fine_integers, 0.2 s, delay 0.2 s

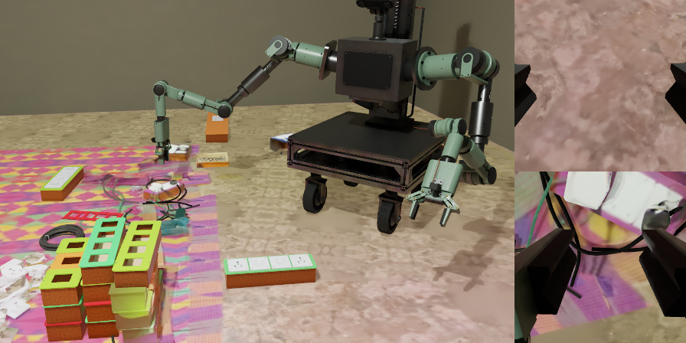R 463 -833 191, 0 0 -100, -93 -37 0, 42. L 663 451 309, 71 0 -70, -2 -100 -2, 75. Base. Camera 2023 822 948, -76 -55 -34, -58 81 0
46325,-83289,19060,-25948,17649,1,4162,66322,45097,30936,-28855,399,-12087,7540,0,0,0

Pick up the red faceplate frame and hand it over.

46338,-83277,19059,-25927,17654,10,4178,66327,45083,30938,-28851,407,-12074,7540,1611,-1255,88
